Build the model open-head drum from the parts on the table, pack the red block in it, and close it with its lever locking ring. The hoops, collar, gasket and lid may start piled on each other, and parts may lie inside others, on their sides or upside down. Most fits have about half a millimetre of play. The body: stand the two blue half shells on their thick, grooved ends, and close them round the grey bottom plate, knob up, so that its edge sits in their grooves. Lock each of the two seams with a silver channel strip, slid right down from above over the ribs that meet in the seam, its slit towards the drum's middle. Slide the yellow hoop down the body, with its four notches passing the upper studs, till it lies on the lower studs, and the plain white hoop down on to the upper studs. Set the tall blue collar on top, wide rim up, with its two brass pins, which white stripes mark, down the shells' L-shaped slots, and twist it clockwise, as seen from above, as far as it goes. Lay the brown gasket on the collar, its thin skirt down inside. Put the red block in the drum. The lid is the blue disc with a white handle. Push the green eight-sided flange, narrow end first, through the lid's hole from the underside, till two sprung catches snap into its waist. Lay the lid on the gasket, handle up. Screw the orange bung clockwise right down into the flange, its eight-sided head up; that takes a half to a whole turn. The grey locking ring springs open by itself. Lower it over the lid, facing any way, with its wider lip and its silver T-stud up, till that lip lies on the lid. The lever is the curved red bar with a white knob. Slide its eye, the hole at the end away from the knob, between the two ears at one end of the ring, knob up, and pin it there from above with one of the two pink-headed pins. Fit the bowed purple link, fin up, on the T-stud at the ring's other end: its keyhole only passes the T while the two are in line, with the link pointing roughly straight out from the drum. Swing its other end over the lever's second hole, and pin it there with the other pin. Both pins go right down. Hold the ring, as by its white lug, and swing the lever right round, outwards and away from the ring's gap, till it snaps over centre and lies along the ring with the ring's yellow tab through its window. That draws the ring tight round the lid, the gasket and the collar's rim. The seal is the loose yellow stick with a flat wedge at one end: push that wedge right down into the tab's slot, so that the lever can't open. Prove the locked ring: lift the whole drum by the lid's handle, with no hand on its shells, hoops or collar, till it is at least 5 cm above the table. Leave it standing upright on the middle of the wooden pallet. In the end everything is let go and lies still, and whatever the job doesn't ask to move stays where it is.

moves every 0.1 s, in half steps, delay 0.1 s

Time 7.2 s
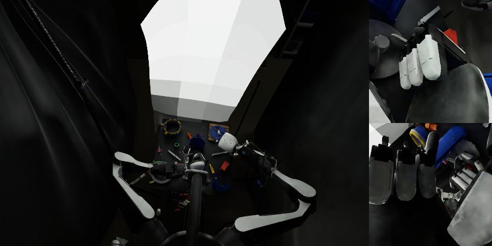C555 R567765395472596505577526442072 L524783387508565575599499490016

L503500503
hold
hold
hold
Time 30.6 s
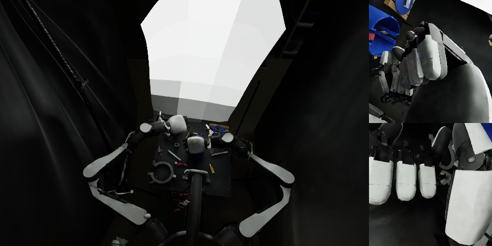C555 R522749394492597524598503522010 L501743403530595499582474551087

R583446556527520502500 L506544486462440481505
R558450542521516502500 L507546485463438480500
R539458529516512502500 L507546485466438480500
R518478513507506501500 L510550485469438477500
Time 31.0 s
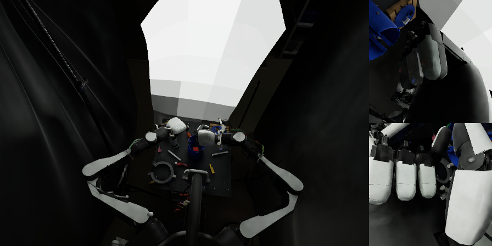C555 R536741404495592539599502510010 L502751400547588490548484586088

R504492501 L510556485472438477500
L523568486478448483500
L534574486485458487500
L543566489492478494500
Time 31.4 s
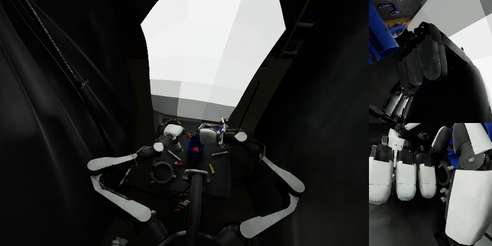C555 R537739404495591541600502509010 L503762399563577498507497600088

L544554493
L542542498
L535538502
L527532502
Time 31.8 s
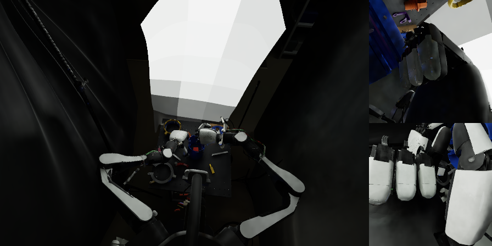C555 R537739404495591541600502509010 L511772397565576498502500600088

L523526500
L516514499
L507506499
hold
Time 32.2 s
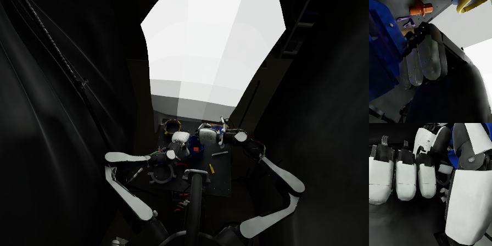C555 R537739404495591541600502509010 L514775397565576499501500600088

hold
hold
R500500500500500500540 L503502500500500500476
R500500500500500500540 L503502500500500500476
R500500500500500500540 L501502499500500500483
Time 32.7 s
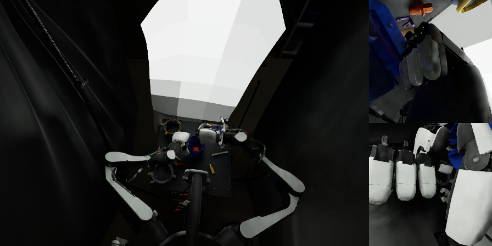C555 R537739404495591541600502509024 L514775397565576499501500600081

R500500500500500500536 L500500500500500500493
R500500500500500500527
R500500500500500500518
R500500500500500500511
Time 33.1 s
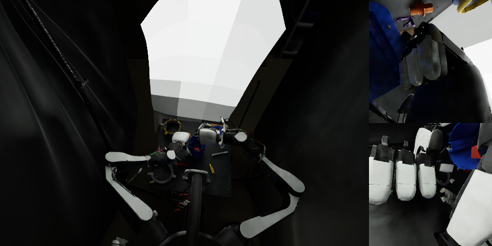C555 R537739404495591541600502509058 L514776397565576499501500600069

R500500500500500500507
R500500500500500500506
R500500500500500500505
hold
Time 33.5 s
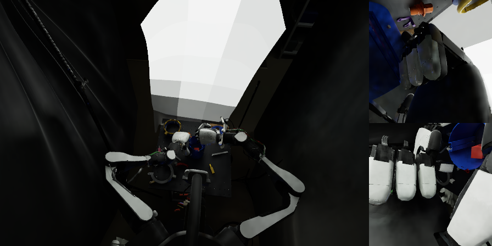C555 R537739404495591541600502509063 L514776397565576499501500600069

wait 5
L500500500500500500522
L500500500500500500522
L500500500500500500515
L500500500500500500509
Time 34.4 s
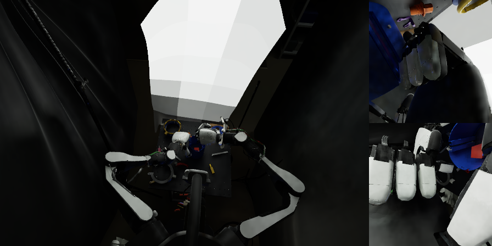C555 R537739404495591541600502509063 L514776397565576499501500600079

L500500500500500500506
L500500500500500500505
L500500500500500500505
R503508500487512507528 L487480498
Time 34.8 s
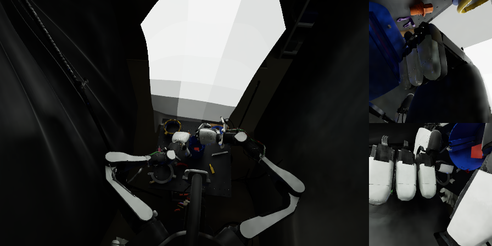C555 R537739404495591541600502509063 L514776397565576499501500600082

R504516499476524515528 L473460498
R507520501469538525522 L462430501
R511522503464546529512 L458410502504498499500
R517528500462550529508 L482402493506496506500
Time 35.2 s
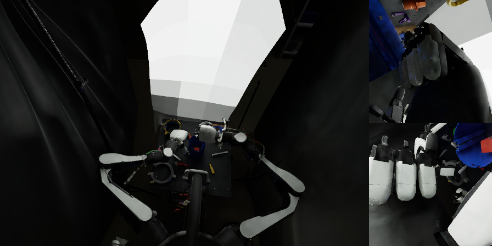C555 R537741404488596526598515489085 L510768397564577499502500600083

R521528502462550529506 L504404482506494514500
R521528499461550532505 L527422471501498510500
R523530497461550532500 L536440468500504506500
R523532495463550531500 L523470480
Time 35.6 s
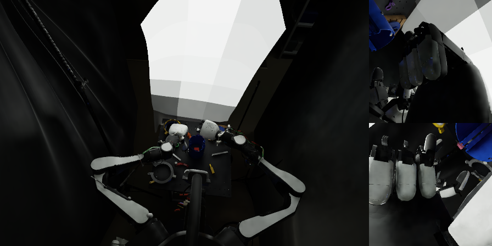C555 R540746404472596506583527451088 L509751395556583503500497600083

R523534495463550531500 L510488493
R521534490463550531500
R523536489463552531500
R523540489464552529500
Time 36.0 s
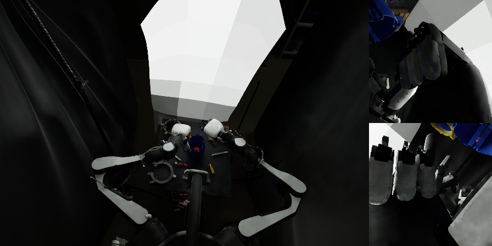C555 R543752402450586495554526420088 L512749393556583502502497600083

R521544487466554531500
R516550485467554529500
R513556482469552525500
R500562486473542518500
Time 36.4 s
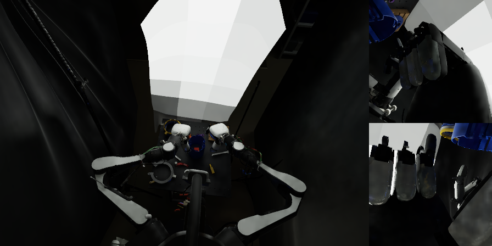C555 R546761400429571498515513402088 L512749393556583502502497600083

R486566489479534513500
R468556493489516506500
R459546495494504500500
R459536501
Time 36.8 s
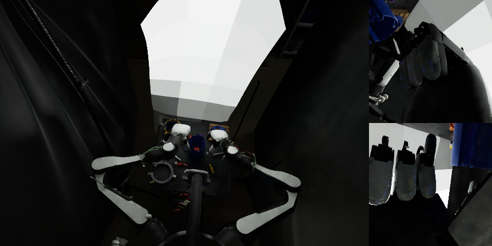C555 R544771397423564504495501400088 L512749393556583502502497600083

R462532504
R470526501
R476522501
R487512501
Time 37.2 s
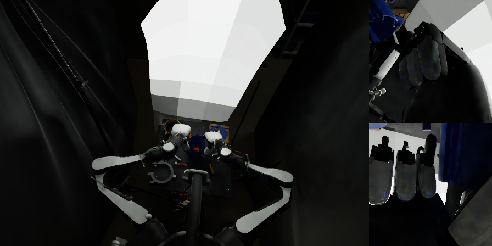C555 R537776398423564504495500400088 L512749393556583502502497600083

R496506501
hold
hold
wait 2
R501502501501500499475 L500500500500500500485
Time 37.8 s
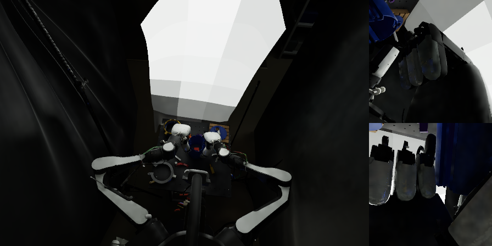C555 R536777398424564504495500400088 L512749393556583502502497600083

R501502501500500500475 L500500500500500500485
R500502500500500500482 L500500500500500500491
R500500500500500500493
hold
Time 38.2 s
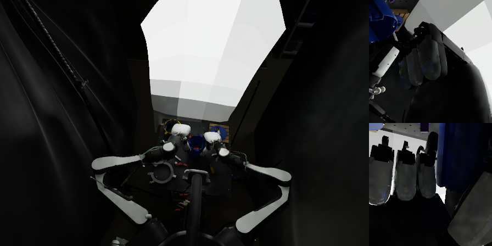C555 R536777398424565504495501400074 L512749393556583502502497600074

hold
hold
R500500500500500500506
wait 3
R500500500500500500519
R500500500500500500519
R500500500500500500510
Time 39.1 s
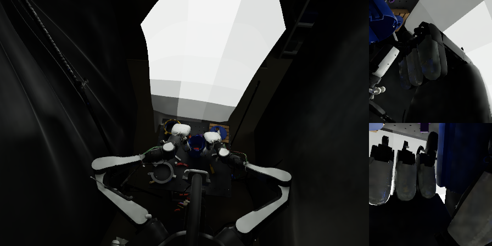C555 R536777398424565504495501400076 L512749393556583502502497600074

R500500500500500500507
R500500500500500500505
hold
hold
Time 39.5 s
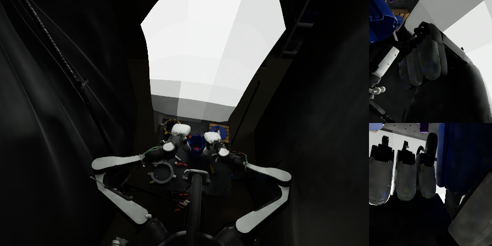C555 R536777398424565504495500400082 L512749393556583502502497600074

R518480499 L496500518507512496500
R534460498501498501500 L493498538517526492500
R569448496500498503500 L490496552521542493500
R598442500500498500500 L485496556518552499500
R639472496496490501500 L492488555513558502500
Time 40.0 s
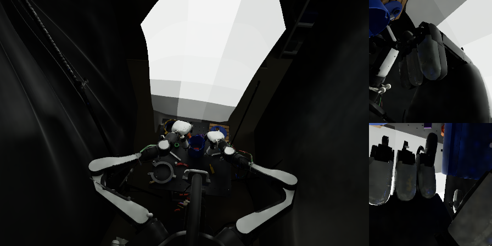C555 R543772396424566500500499400082 L513748398560580497523486596074

R661496493490482504500 L502484551510562504500
R675510499499478501500 L509476544504560507500
R677510509506480503500 L512474535501558510500
R607524512507490507500 L508484526500544514500
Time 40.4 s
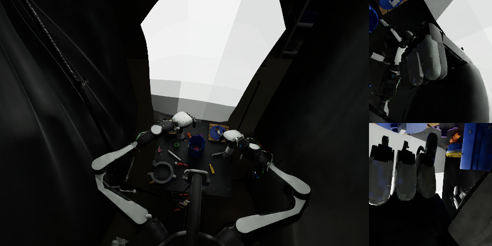C555 R569771395426566487515497401082 L513744406553582478559483579074

R554548512506492500500 L511486517496532510500
R499550501 L508492509496518507500
R469542494497494506500 L508496503497508503500
R475522494
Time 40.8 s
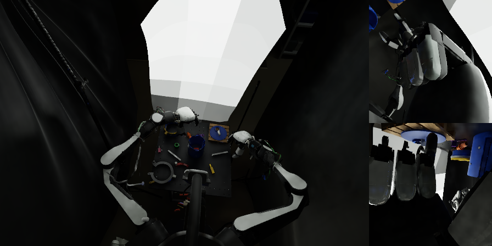C555 R581778397426566486519501402082 L515742409543584468573488567074

R489508497
hold
hold
hold
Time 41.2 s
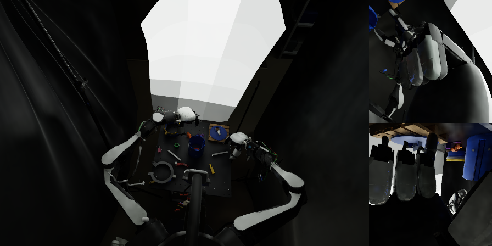C555 R578781396426565484521500402082 L515742409543584468574488566074

hold
R501500501500502500460
R501500501500502500460
R500500500500500500460
R500500500500500500470
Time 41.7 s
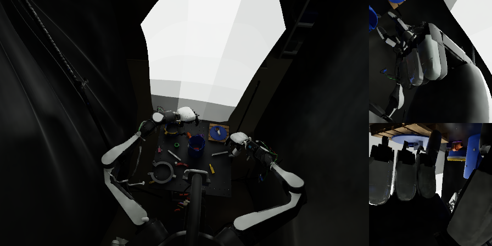C555 R578780396425564484521500402054 L515742409543584468574488566074

R500500500500500500482
R500500500500500500492
hold
hold
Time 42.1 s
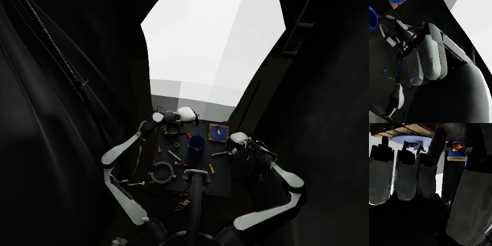C555 R578780396425564484521500402030 L515742409543584468574488566074

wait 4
R492518497
R483536494
R479540493
R475534491
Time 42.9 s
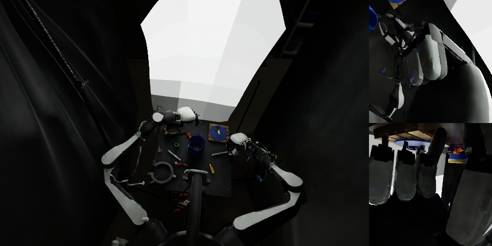C555 R578784396426566486520501402030 L515742409543584468574488566074

R479522496
R486516497
R493510499
R496506499
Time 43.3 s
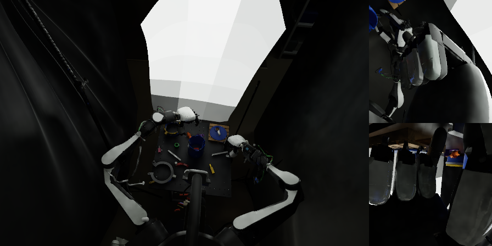C555 R575787396425565485520500402030 L515742409543584468574488566074

R494506497
R494506497
R494506497
R494506497
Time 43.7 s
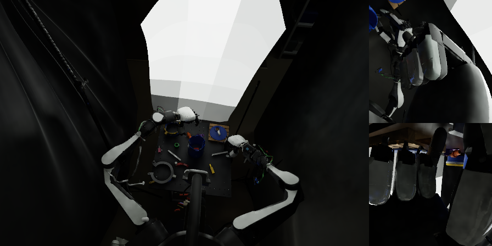C555 R575787396425564485520501402030 L515742409543584468574488566074

R496504499
R494504497
R496504499
R496504499499500499472
R496504499499500499472
R494502500500500500483
R497500500500500500495
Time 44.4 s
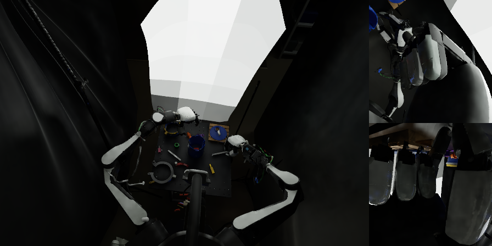C555 R575788396425565485520500402009 L515742409543584468574488566074

R499500499500500500495
R501500499500500500495
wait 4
R499476499
R497450500
R493416499511490492495
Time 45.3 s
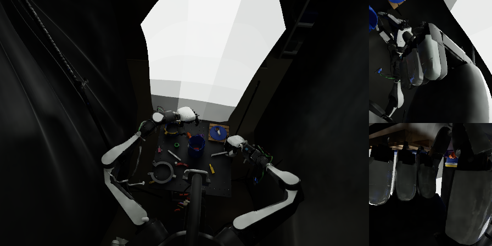C555 R574787394426565483520498402009 L515742409543584468574488566074

R493388499524482485495
R483382497536470476495
R476388498546462469495
R466396505550460468495
